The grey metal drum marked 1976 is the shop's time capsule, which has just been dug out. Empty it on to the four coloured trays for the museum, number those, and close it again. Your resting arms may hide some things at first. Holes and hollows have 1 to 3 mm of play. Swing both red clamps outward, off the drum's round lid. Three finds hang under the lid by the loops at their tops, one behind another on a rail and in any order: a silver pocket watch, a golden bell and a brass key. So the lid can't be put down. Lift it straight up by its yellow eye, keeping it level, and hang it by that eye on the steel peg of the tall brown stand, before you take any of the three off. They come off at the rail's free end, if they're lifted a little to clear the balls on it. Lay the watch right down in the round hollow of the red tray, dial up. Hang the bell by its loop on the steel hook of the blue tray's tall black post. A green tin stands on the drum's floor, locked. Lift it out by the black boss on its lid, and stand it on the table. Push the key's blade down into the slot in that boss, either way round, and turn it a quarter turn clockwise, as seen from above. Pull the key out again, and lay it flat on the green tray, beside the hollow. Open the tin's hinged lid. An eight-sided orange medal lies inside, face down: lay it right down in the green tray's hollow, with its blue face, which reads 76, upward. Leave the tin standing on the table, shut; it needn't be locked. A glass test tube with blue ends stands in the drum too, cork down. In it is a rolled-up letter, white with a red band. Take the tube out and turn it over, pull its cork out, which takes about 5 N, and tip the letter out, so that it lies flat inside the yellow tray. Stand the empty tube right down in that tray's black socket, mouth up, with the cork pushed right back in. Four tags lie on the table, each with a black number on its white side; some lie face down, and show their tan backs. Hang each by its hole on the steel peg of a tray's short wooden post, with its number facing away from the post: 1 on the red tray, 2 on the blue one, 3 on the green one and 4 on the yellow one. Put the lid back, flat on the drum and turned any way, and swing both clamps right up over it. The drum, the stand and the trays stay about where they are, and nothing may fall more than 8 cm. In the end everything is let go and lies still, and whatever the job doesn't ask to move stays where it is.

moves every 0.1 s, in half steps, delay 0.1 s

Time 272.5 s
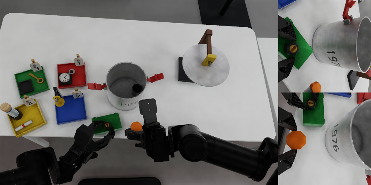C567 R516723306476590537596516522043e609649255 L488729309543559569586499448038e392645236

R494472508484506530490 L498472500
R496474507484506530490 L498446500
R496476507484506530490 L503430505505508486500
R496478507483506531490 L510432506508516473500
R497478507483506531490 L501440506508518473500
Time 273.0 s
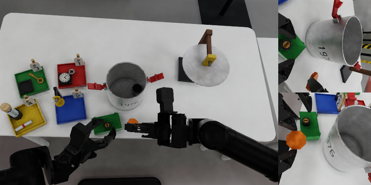C567 R512715307450583525587548514043e616643252 L489718308550554567583493444043e388640235

R498478509483506531490 L503442503508518473500
R497478507483504531490 L499444506508516472516
R497478507483506531490 L499446506508518472516
R496478507483506531490 L499446506508518473513
R495480505483506531490 L499444506506516474506
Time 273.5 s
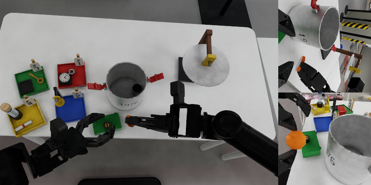C567 R508707308428567515568573501043e619641250 L492703308574533558566476429055e384635231

R496480507483506531490 L501444506506516472500
R495480505483504531490 L501444506508518472500
R493478506483504531490 L501446506508518473500
R493476506483506531490e485522495 L501446506508516473500
R491476506481506533490e483526496 L499468506505508485500e508514498
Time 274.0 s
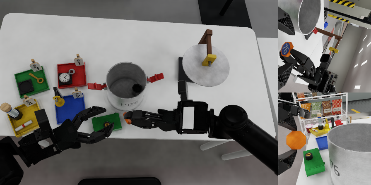C567 R505700308411544510543589486043e618643250 L494687308589507545545465418059e384635231

R491476506481506533490 L497494507e503508493
R494480508483506531490
R491478506483504533490
R491478504481504533490
R491478504481504531490
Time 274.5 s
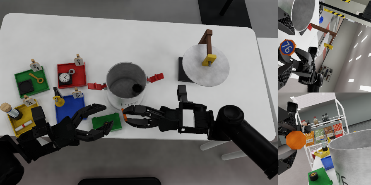C567 R502692310402516509512595470043e612649250 L493685309590503544542464417059e385636231

R493482504482504529490
R493486504485504524490
R495490503488504519490
R498494500494502510490
R498494500494500510490
